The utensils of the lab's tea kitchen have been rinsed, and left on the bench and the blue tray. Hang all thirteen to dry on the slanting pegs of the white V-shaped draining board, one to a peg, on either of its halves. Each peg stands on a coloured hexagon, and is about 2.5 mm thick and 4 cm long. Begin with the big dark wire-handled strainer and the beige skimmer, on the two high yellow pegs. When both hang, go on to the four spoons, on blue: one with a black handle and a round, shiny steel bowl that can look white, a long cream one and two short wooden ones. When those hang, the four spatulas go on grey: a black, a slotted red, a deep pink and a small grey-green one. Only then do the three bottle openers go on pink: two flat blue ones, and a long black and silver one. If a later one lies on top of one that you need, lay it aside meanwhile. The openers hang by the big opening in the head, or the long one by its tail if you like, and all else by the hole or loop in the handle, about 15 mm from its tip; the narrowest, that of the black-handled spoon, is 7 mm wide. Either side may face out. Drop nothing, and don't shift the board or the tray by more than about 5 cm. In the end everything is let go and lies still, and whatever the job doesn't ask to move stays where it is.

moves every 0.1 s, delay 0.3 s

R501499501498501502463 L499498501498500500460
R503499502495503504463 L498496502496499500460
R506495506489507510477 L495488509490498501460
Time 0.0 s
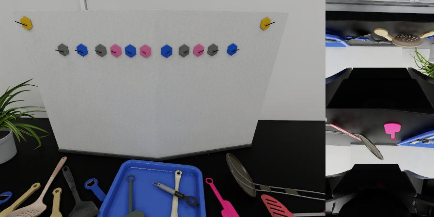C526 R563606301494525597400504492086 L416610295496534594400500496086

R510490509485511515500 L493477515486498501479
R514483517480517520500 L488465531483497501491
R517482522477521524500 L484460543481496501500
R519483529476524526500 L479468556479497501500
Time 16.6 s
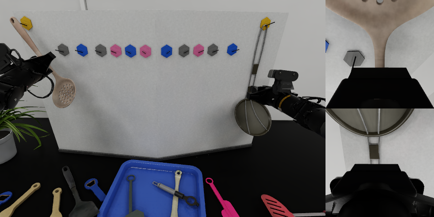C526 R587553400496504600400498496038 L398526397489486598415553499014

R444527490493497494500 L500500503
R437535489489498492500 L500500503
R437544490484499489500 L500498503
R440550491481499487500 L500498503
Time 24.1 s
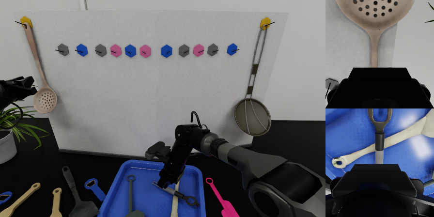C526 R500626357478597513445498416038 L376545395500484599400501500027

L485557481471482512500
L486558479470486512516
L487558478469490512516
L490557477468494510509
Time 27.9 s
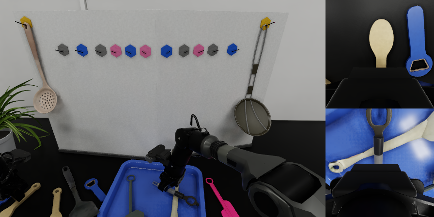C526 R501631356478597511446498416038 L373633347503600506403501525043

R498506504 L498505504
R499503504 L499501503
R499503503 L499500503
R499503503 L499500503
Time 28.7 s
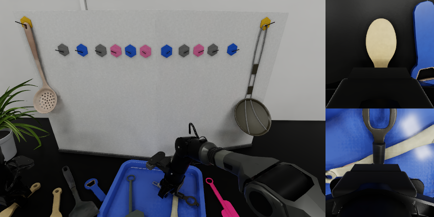C526 R501637357478597512446498416038 L373638348502600506403501526043

R500502500500500499484 L501500501500500499480
R500501500500500499484 L501500501500500499480
R500501500500500499484 L501500501500499499480
hold
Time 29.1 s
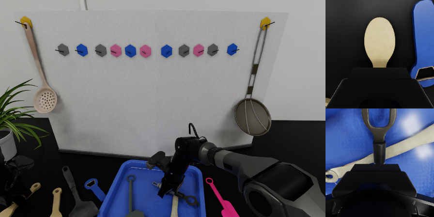C526 R500637357478597513445498416016 L373638348502600507403500526021

hold
hold
hold
hold
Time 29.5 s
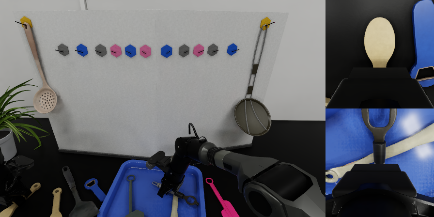C526 R500637358478597513445499417016 L372638348502600507403500526021

hold
hold
R500496499 L501495500
R500491500 L502490501
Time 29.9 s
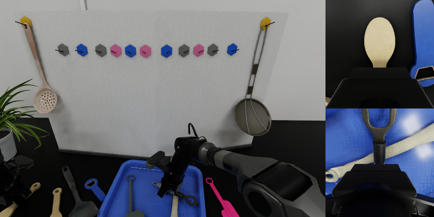C526 R500637358478597513445499417016 L372638348503600507403501525021

R502483500 L501481501
R503474500 L501474502501500501490
R511469503 L504464507506500502490
R519465507 L507456513511500503490
R536465514503501503490 L517443523519499504490
R550466519503501503490 L526434531524499504490
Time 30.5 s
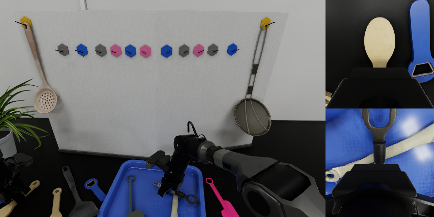C526 R501634357480597510446498416016 L372634349503600508403501525021

R561472522503500504490 L535427536530499503490
R566478521503500504490 L539424539533499503490
R566485521503499505490 L541423538535498501490
R566490519503499505490 L541420538536498500490
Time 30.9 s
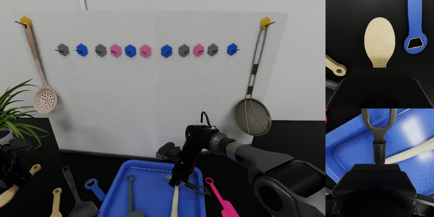C526 R515628362480597512444499417016 L379616355500596527403493524021

R565496518503499506490 L541417535537498498490
R564500517503499506490 L540414533537497496490
R558506515503499506490 L540411530538497494490
R553509514503499505490 L539408528538497493490
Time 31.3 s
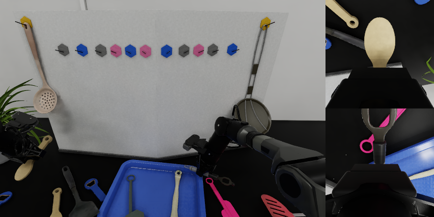C526 R538626370477596515444499417016 L392594365500583556403487520021

R539507513504499505490 L538405524538498492490
R527505511504499505490 L536402521538498491490
R513505507503499504490 L534399519538498490490
R504506506503500504490 L532395517538498489490
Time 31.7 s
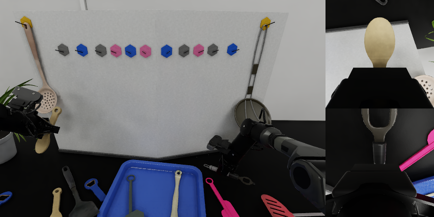C526 R557632373474595515445498417016 L406572373505561579402489515021

R499504505503500504490 L527403516535498489490
R497503503503501504490 L523411515532498490490
R498499501502501503490 L515430517526498492490
R498496501502501503490 L509447520520498494490
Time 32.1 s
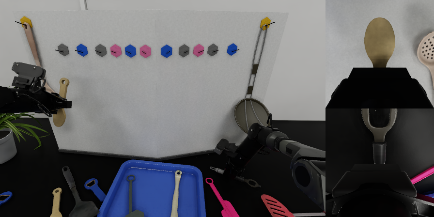C526 R561637375473595516446499416016 L418549378512535593401496514021

R498495501501501503490 L503464521515498496490
R498495500501501503490 L501472520513498498490
R498495500501501503490 L499474513512497499490
R498495500501501503490 L498472507512497499490
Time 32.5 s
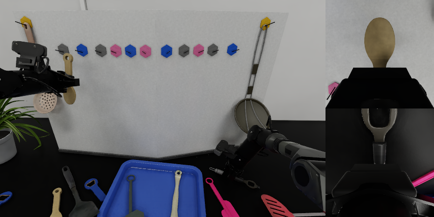C526 R560638375472595517446499416016 L423537384515521597401500515021

R498496500501501503490 L497470502512497499490
R498496500 L496468500512496500490
R499496500 L496469500512496500490
R499497500 L496470500512496499490
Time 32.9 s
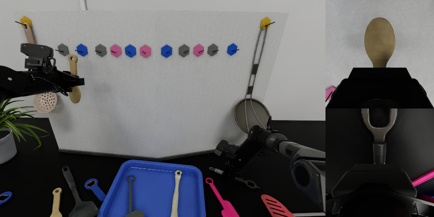C526 R560638375471594518445498416016 L424539387516521596401502516021

R500497500 L495474500511497500490
R500497500 L495479500508497500490
R500497500 L496485499506498500490
R500498500 L498490499503499499490
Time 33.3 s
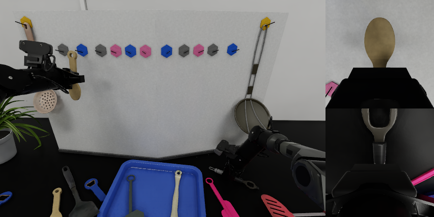C526 R560638375470594518445498417016 L424535388514516598401501514021

R501498501 L499496499
L500498499
hold
hold
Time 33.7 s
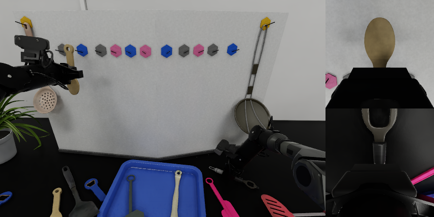C526 R560637375470594518445498417016 L423531388513511599401500513021

hold
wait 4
R500500501500500500525 L501502503
R500500500500500500525 L501504508
R499495499500500500519 L502505511
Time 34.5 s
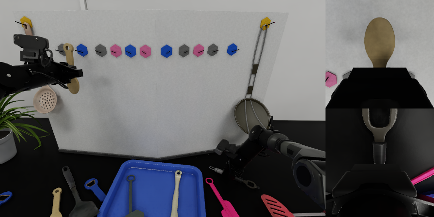C526 R560637375470594518445499417018 L423531388513511599401501513021

R498490497 L503509514
R498482497 L503512515499501501490
R497475497 L503511513
R492475497498503499500 L502508509
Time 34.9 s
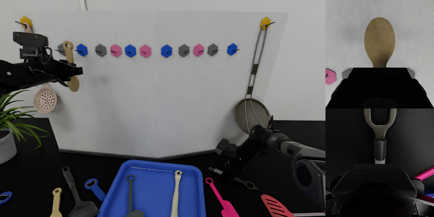C526 R560636376470593519445499417039 L423530389513510599401501513021

R487479496497505499500 L502505506
R475481494495512498500 L502503504
R462481492493517497500 L502503504
R452481488492523497500 L502504504
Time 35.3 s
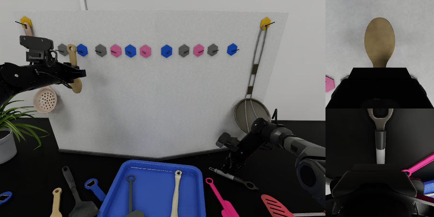C526 R559627376470593521442500419039 L424532392513511599401500513021

R448482485492526497500 L502505504
R449486481492529497500 L501505503
R451491478492530497500 L500502502
R454498475493531497500
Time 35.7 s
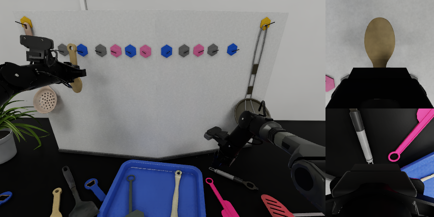C526 R543619373478596519423495437039 L424532393514511598401500514021

R455502472493531497500
R458507470495531496500
R460509470497531496500
R464513470498531495500
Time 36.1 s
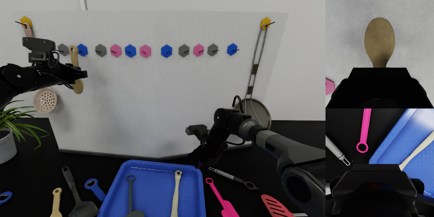C526 R528617365485597517408492462039 L424533393514511598401500514021

R467517470499531495500
R474520472501527495500
R480522475502523495500
R489521485503515495500
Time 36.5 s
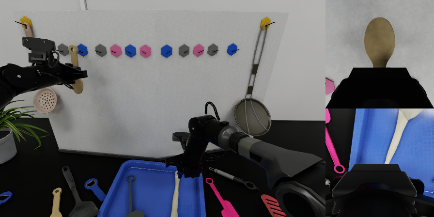C526 R514619353494599514400494496039 L424533393514511598401500514021

R496518492503509495500
R501513500503504495500
R504509503504501495500
R505507505504499495500
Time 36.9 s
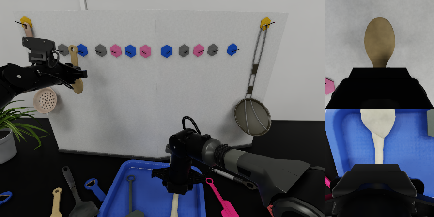C526 R507624345499599513402497519039 L424533393514511598401500514021

R505507505503498495500
R505506505503498496500
R505506505503498496500
R504505504503498496500
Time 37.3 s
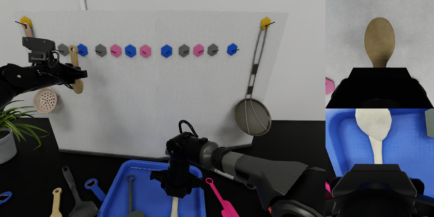C526 R507625345500599514402497521039 L424533393514511598401500514021

R503504503502499497500
R501503501
R501503500
R501503500
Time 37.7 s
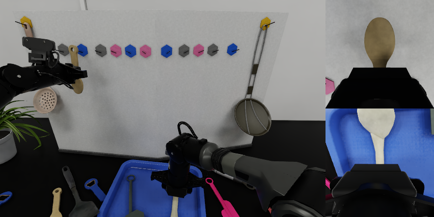C526 R508625346503599516402499519039 L424533393514511598401500514021

hold
hold
hold
hold
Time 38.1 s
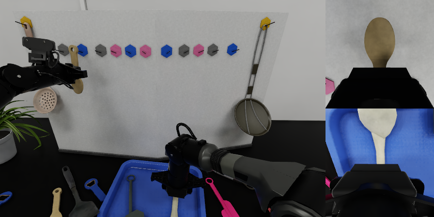C526 R508626346503599517402500519039 L424533393514511598401500514021

R500507500 L500500501
R500514500 L500501502
R500523500 L500501504
R500529501 L501501504
R499526501 L501501504
R499520501 L501501504
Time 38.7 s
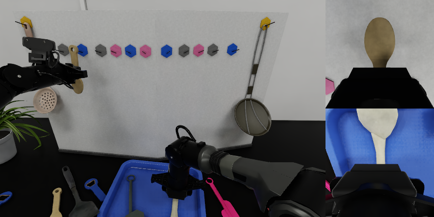C526 R508631346503599516402500519039 L424533394514511598401500514021

R499510501 L501501504
R499503501 L501500504
R499502500 L501501504
R500502500 L502501504
